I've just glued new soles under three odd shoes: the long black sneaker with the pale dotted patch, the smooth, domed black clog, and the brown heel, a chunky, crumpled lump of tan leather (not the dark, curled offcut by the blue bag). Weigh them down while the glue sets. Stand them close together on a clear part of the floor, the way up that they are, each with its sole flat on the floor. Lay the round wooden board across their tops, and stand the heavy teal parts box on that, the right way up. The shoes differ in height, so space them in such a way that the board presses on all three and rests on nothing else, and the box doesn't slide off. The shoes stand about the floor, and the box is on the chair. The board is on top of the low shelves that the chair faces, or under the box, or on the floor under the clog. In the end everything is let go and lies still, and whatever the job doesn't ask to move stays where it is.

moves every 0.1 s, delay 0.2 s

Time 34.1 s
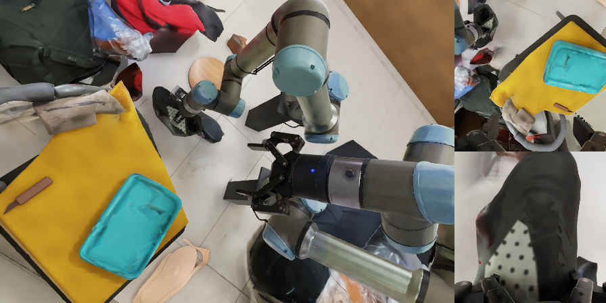C563 R577789323500600500550500587071 L564619260454587515471501404087

R499517482500491500490
R500504495
hold
hold
hold
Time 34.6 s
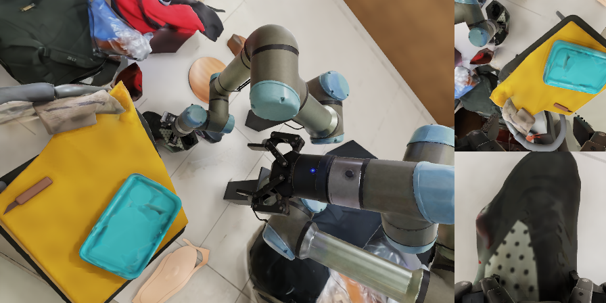C563 R576798313500600500534500594071 L564619260454587515471501404087

R500506500
R500512500
R500517500
R500511500
R500507500
R500504500
R500505500
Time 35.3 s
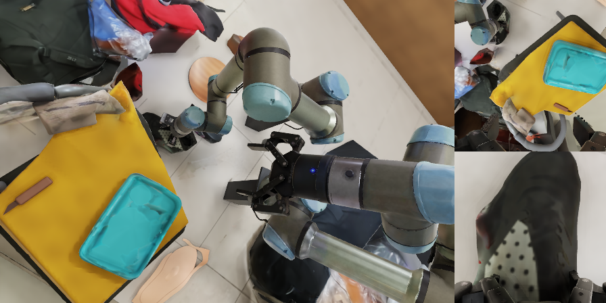C563 R576803313500600500534500594071 L564619260454587515471501404087

R500504500
R500502500500500500517
R500501500500500500517
R500500500500500500517
R500500500500500500514
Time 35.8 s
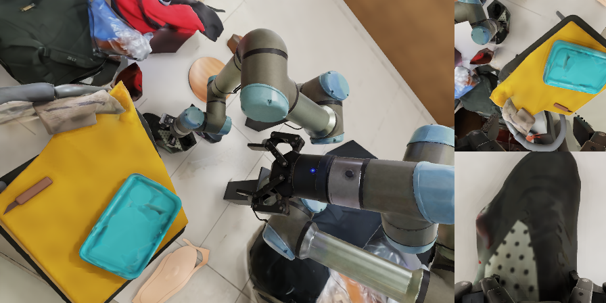C563 R576804313500600500534500594073 L564619260454587515471501404087

hold
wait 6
R500486500
R500471500
R500459500
R499459500
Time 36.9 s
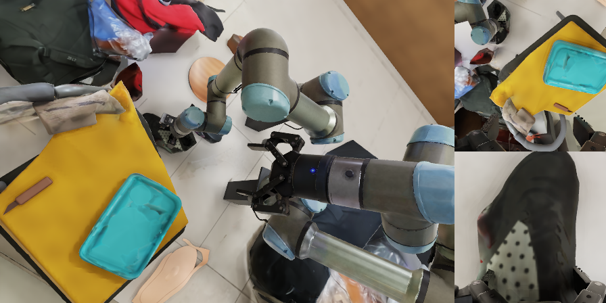C563 R576798313500600500534500594087 L564619260454587515471501404087

R511461516500504500500
R522463531500507500500
R531464544500510500500
R528464543500510501500
R529464543500510501500
